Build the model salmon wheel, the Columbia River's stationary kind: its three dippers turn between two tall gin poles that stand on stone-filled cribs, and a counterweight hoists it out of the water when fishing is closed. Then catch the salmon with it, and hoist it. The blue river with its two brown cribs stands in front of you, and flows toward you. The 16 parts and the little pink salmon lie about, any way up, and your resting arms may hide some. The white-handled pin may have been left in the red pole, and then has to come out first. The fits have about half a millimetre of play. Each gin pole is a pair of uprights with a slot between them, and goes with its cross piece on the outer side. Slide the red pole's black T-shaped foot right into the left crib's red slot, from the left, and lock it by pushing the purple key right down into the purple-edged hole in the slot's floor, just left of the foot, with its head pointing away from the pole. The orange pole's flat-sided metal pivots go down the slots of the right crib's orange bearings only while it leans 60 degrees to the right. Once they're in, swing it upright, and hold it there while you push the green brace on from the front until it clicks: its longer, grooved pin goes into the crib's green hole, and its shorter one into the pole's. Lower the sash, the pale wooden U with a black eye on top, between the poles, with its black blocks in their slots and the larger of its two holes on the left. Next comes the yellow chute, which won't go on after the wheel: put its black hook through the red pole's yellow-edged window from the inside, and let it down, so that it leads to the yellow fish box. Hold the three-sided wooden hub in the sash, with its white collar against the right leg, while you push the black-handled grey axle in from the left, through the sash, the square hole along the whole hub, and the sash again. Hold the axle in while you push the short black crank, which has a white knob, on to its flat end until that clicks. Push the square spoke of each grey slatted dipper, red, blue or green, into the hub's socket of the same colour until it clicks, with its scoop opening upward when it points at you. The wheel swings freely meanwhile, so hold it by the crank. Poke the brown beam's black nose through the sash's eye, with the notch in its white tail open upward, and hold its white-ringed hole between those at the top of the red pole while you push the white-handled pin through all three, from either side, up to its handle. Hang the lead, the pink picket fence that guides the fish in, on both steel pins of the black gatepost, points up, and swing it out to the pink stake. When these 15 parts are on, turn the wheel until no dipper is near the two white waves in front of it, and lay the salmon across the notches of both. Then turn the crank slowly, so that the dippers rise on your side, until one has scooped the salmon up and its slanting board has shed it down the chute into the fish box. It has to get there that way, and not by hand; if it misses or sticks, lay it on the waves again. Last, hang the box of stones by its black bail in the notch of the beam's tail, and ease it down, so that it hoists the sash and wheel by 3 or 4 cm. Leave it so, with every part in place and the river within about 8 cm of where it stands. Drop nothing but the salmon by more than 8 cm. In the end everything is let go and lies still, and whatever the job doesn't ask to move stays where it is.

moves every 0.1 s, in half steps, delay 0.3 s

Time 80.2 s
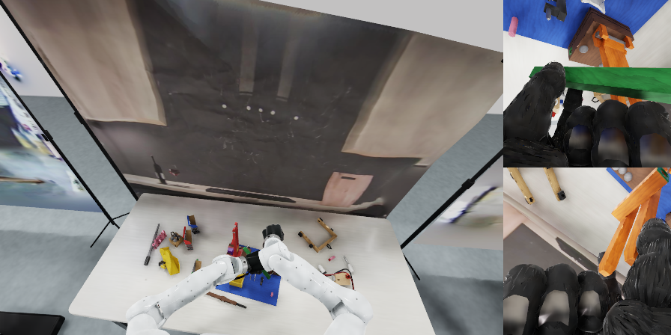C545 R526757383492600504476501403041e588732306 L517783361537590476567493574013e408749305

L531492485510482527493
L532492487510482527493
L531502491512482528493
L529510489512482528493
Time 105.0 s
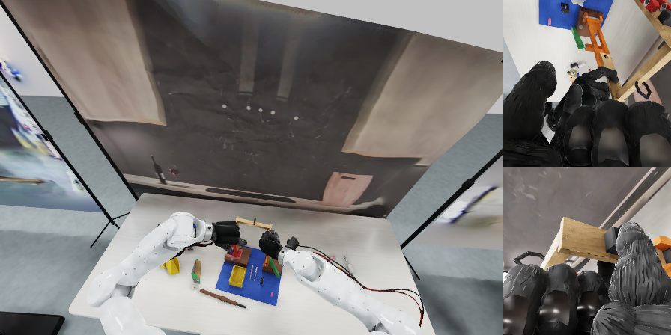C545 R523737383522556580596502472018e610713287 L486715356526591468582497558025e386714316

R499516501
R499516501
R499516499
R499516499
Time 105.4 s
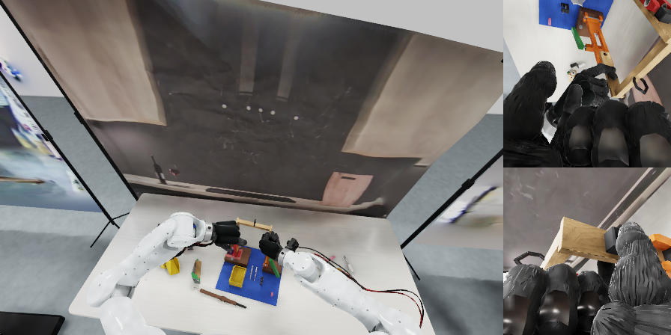C545 R524740383522556580596502472018e610714286 L486715356526591468582497558025e386714316

R500516500
R499516501
R497516500
R499516499
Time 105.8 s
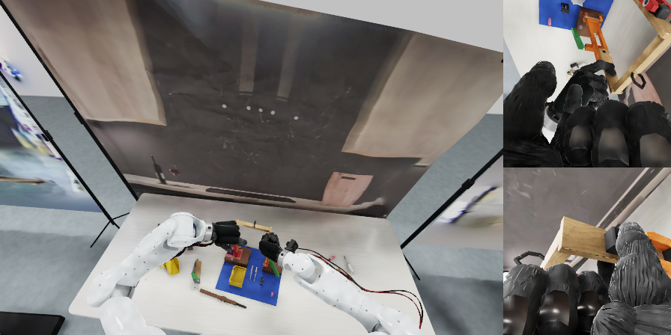C545 R523742383522556580596502472018e610714286 L486715356526591468582497558025e386714316

R500514500
R500516500
R499516499
R497516500
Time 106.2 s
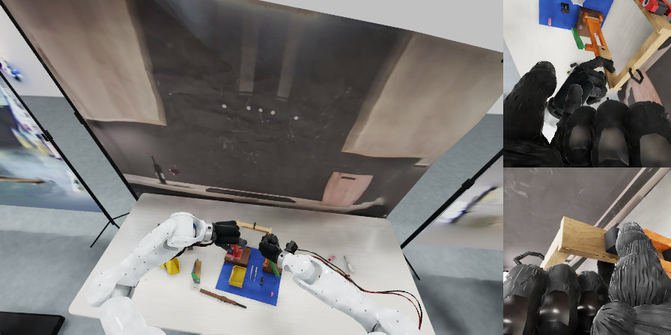C545 R523745383522556580596502472018e609715286 L486715356526591468582497558025e386714316

R497516500
R499516499
R500514500
R499516501
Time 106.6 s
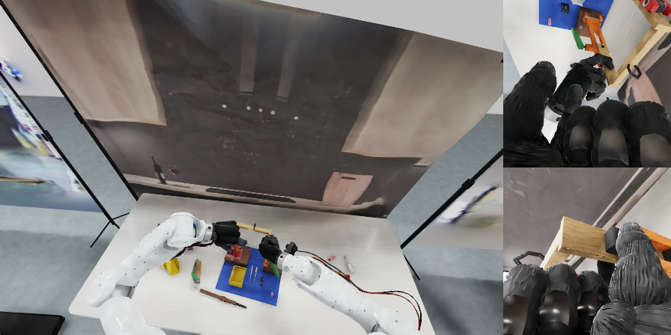C545 R523748383522556580596502472018e609716286 L486715356526591468582497558025e386714316

R497518500
R499516499
R499514499
R500516500
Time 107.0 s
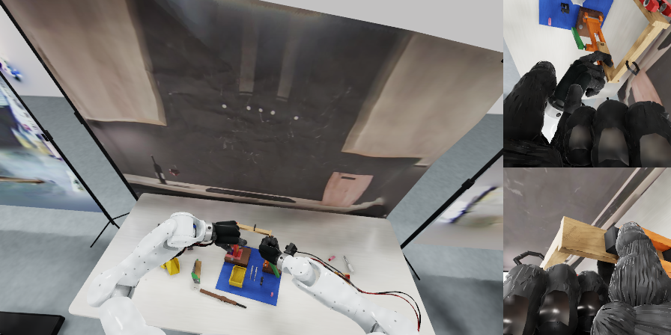C545 R524750383522556580596502472018e609717286 L486715356526591468582497558025e386714316

R499516499
R499518499
R497516500
R499516501
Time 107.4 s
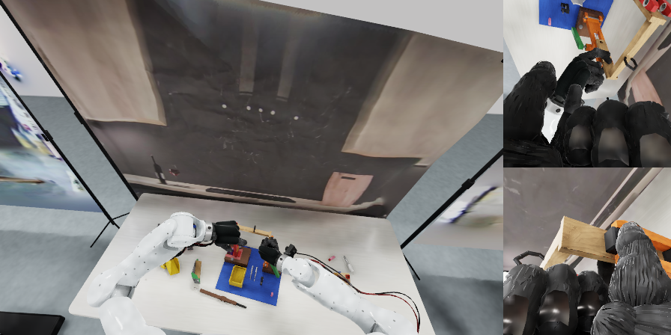C545 R524753383522556580596502472018e609717286 L486715356526591468582497558025e386714316

R499516499
R499516499
R499516499
R497516500
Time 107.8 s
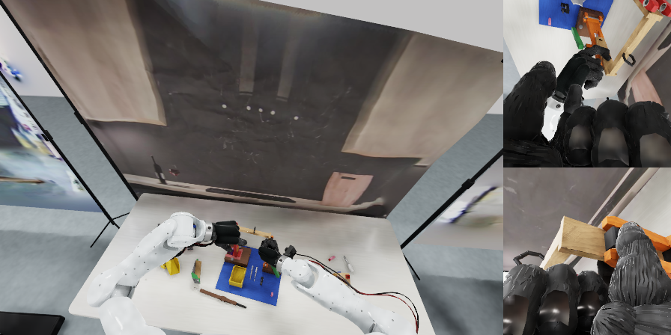C545 R524755383522556580596502472018e608718286 L486715356526591468582497558025e386714316

R499518499
R499516499
R499516499
R497516500
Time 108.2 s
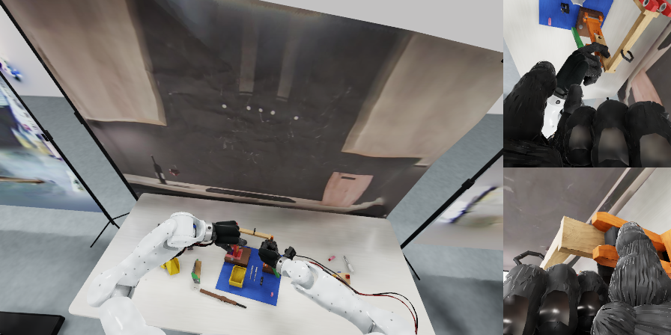C545 R523758383522556580596502472018e608719286 L486715356526591468582497558025e386714316

R499516499
R499516499
R500518500
R497516500
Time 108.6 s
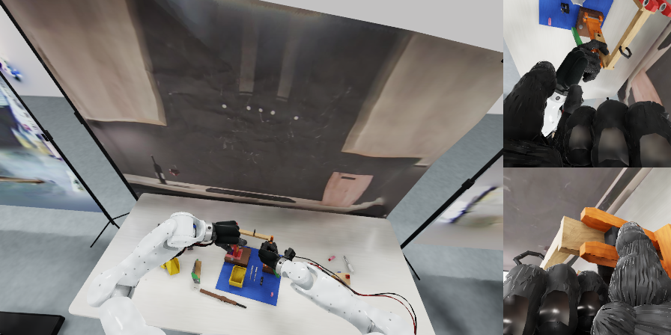C545 R523761383522556580596502472018e608720286 L486715356526591468582497558025e386714316

R499516499
R499516499
R500516500
R499516499
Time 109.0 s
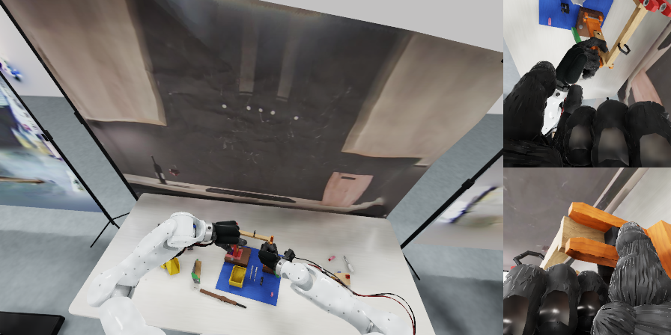C545 R524763383522556580596502472018e607721286 L486715356526591468582497558025e386714316

R499516499
R499516499
R497510500
R497506500
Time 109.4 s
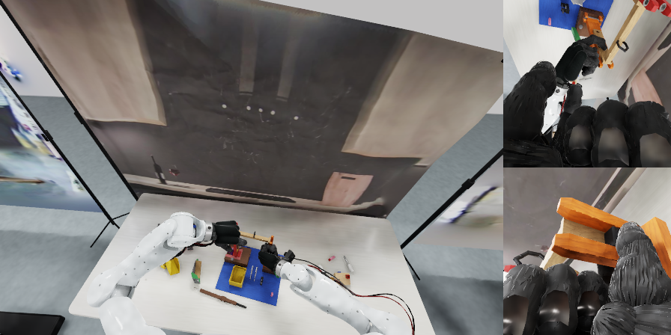C545 R524766383522556580596502472018e607722286 L486715356526591468582497558025e386714316

hold
hold
hold
R499502499500500500522 L479522505502498504491
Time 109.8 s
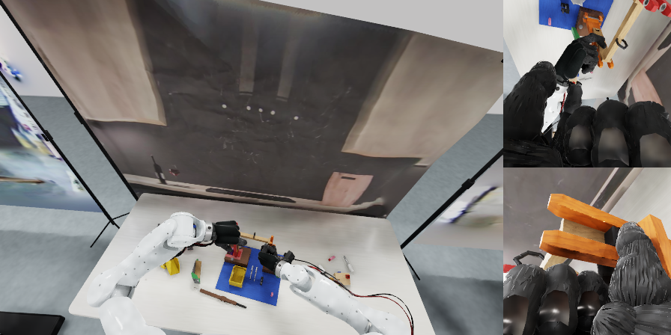C545 R524767383522556580596502472018e607722286 L486715356526591468582497558025e386714316

R499502499499500499522 L458542509506496508491
R499502499497500500515 L448552511506496511500
R495492487 L448552508504496510500
R492480476 L448554508504496510500
R494476472 L448554508504496510500
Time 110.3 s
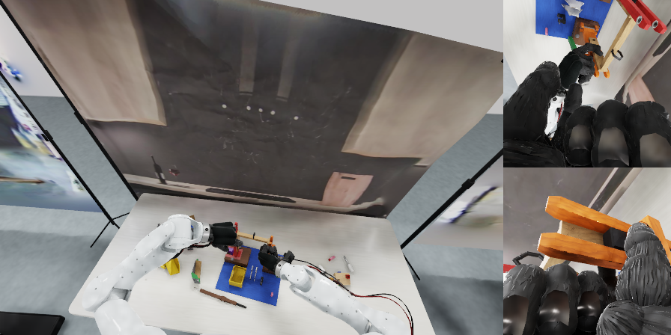C545 R524768383522557579596502472029e607722286 L481720357523593471581498559020e383715312

R494478469 L449552507506496511500
R494478469 L448552508506498511500
R492478470 L449552507505498513500
R497486483 L448554508505498513500
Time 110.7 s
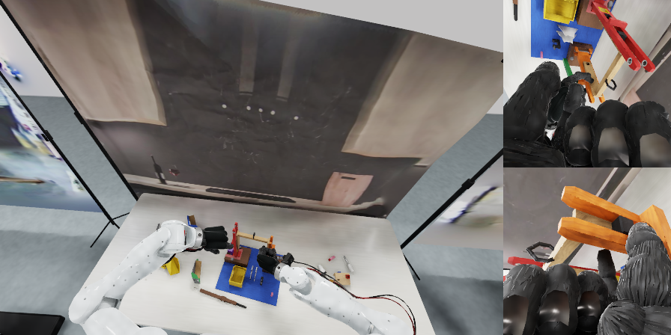C545 R522764378522557579596502472030e608721285 L471730360517596476579501561020e377715304

R500496494 L449554507505498513500
L449554507503498511500
L449552507505500513500
L446554510503500514500
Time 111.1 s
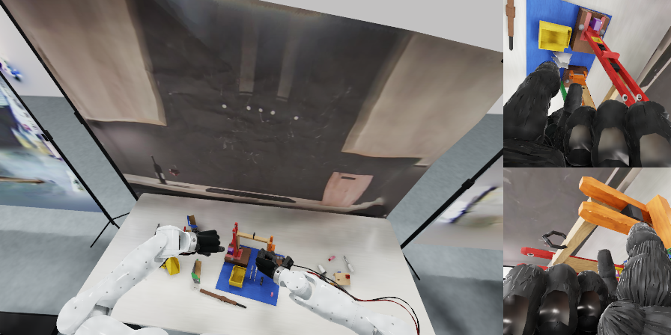C545 R520761374521557579596502473030e609720283 L461740362509598481578505563020e373714297

L448552508503500514500
L448554508502500513500
L449556507502500513500
L448556508500500514500
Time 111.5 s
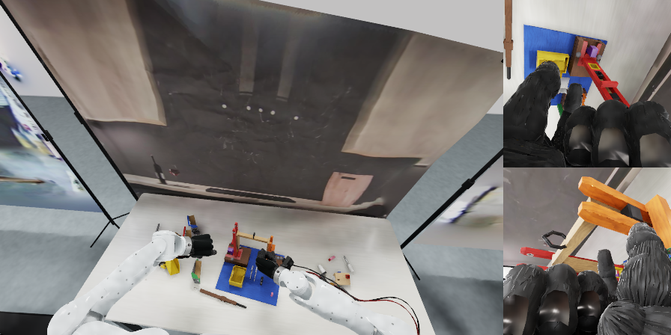C545 R520761374521557579596502472030e609720283 L451750365500599485577509563020e370713291

L448556505500502514500
L448556508500502514500
L448554505499502516500
L449554507499504516500
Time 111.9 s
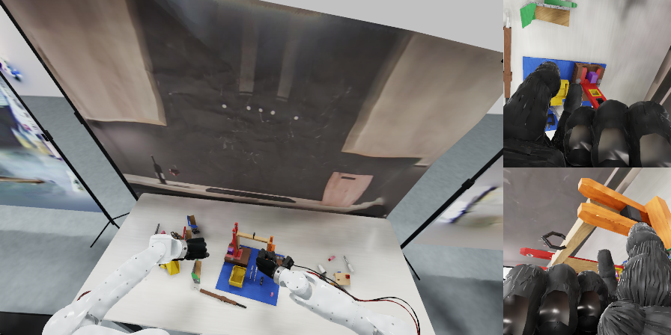C545 R521761374522557579596502472030e609719283 L441760367491599488576515563020e369712288

L449554507499504516500
L451556505497504514500
L452554507496504513500
L451556508495504514500
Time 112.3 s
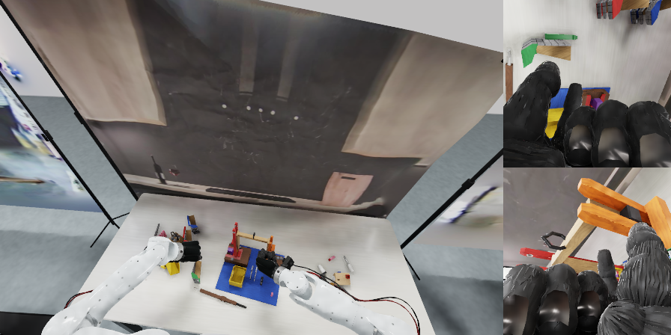C545 R521761374522557579596502472030e609719283 L430771369479597490576523561020e369713287

L451554508495504514500e505500513
L453554508493504513500e505498515
L448550511495504514500
L454544511493504513500
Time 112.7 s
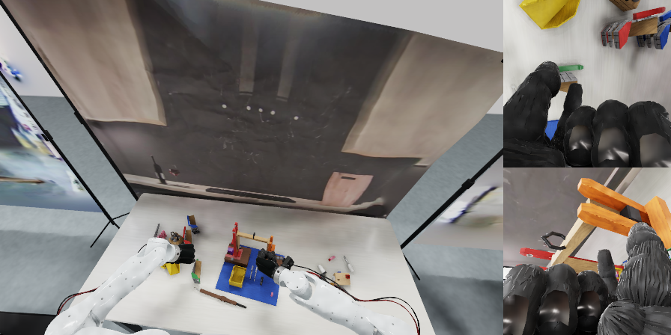C545 R521761374522557579596502472030e609719283 L420781371469594489575532558020e370715287

L473530505495502509500
L480524506497502506500
L479524505497502506500e503494514
L477524503496502507500e502490516
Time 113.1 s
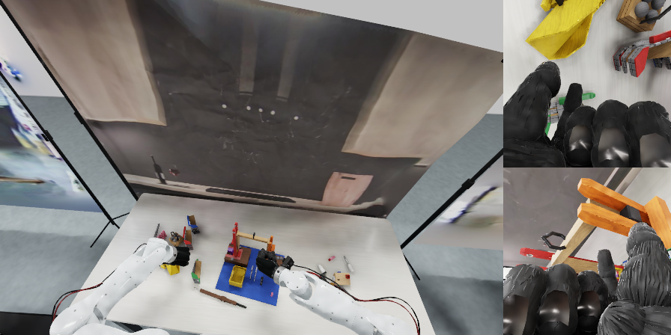C545 R521761374522557579596502472030e609719283 L411791373460590486573541555020e371716290

L479516505497502506500
L483512506499502504500
L489512503
L490512502497500503500
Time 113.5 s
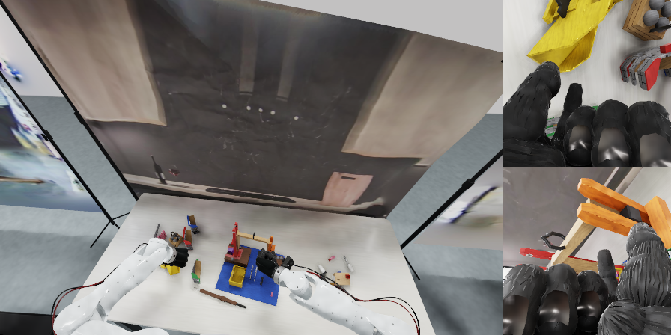C545 R521761374522557579596502472030e609719283 L407795374455588485572545553020e372716292

L489512503
L489512503499502504500e502486513
L490510502e499482513
L493502502
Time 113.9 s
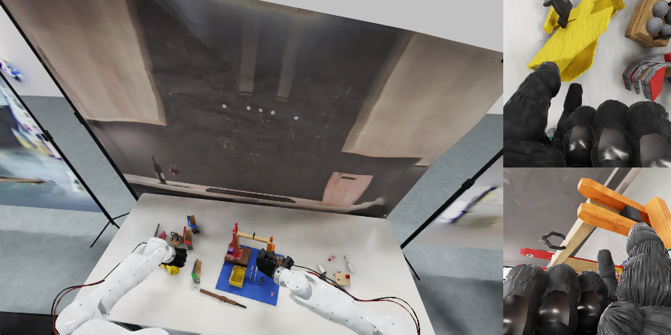C545 R521761374522557579596502472030e609719283 L404798375453587485571547552020e372716293

L494498503
hold
hold
hold
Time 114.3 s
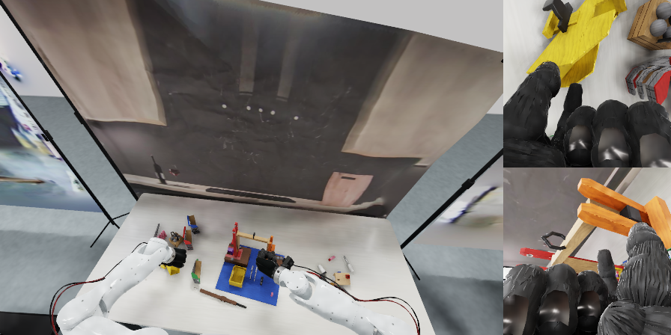C545 R521761374522557579596502472030e609719283 L403799375452586485571549551020e372714295

hold
L489514497
L483528495497500500500
L483530492
L490526493
L493522493
L493520493
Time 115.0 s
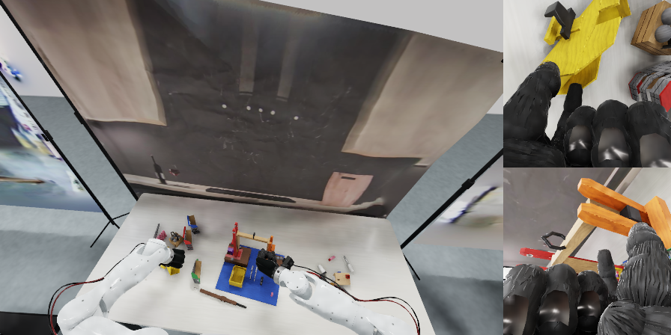C545 R521761374522557579596502472030e609719283 L400802375452586484571549551019e372715295

L494518494e502492507
L496514496e500490508
L494508497
L493508499
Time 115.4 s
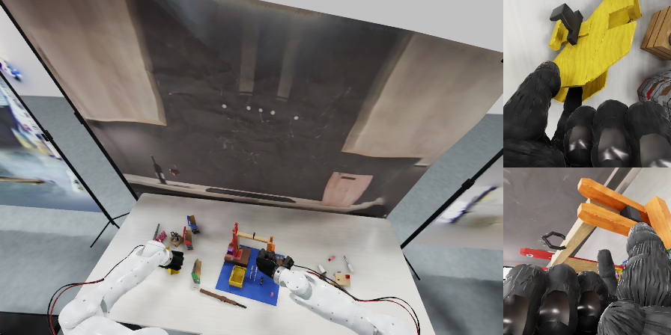C545 R521761374522557579596502472030e609719283 L399806374452586484571549550019e373715295

L493512499
L496508499
L500506497
L503502497
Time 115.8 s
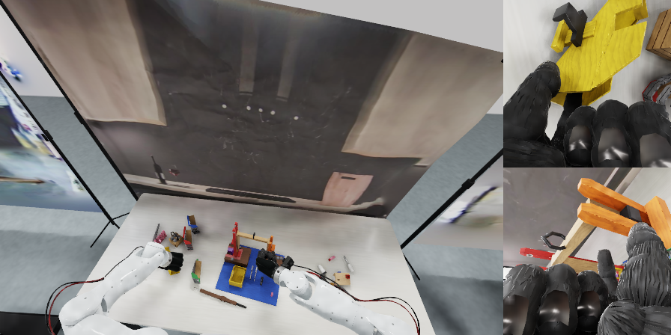C545 R521761374522557579596502472030e609719283 L397808374452586484571549550019e373714296

L503502497
L503502497
L503502497
L503502497
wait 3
L500500500500500500483
L500500500500500500483
hold
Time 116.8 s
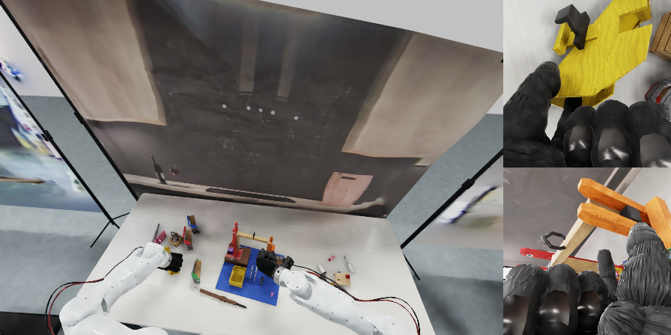C545 R521761374522557579596502472030e609719283 L397809374452586484571549550019e373714296

hold
hold
L500492500
L500484500
